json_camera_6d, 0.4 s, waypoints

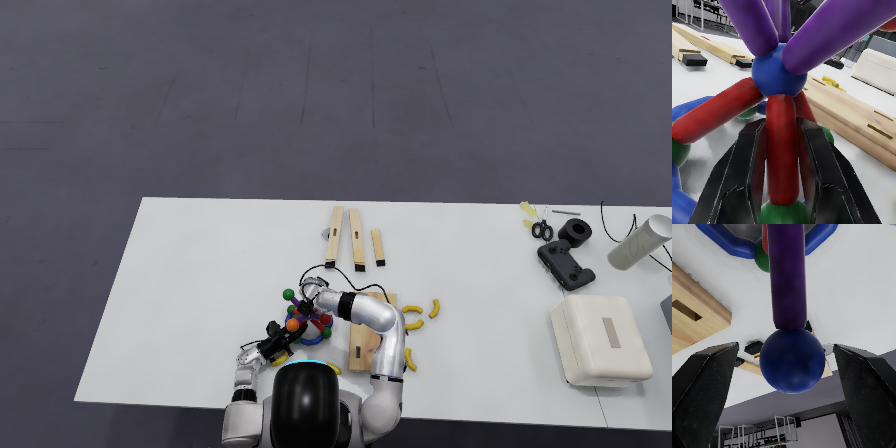R -43 183 1126, 7 16 98, -84 -52 14, 55. L -95 287 1159, 82 -49 31, 55 47 -69, 17. Camera 1184, 0 -54 -84
{"right": {"position": [-0.043, 0.183, 1.126], "rotation": [-0.536, 0.838, -0.099, -0.841, -0.521, 0.144], "gripper": 0.055}, "left": {"position": [-0.095, 0.287, 1.159], "rotation": [-0.190, -0.733, -0.653, 0.547, 0.474, -0.691], "gripper": 0.017}}

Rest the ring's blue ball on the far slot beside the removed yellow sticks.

{"right": {"position": [-0.045, 0.181, 1.124], "rotation": [-0.532, 0.841, -0.095, -0.844, -0.518, 0.136], "gripper": 0.052}, "left": {"position": [-0.095, 0.288, 1.159], "rotation": [-0.189, -0.733, -0.654, 0.548, 0.474, -0.690], "gripper": 0.000}}
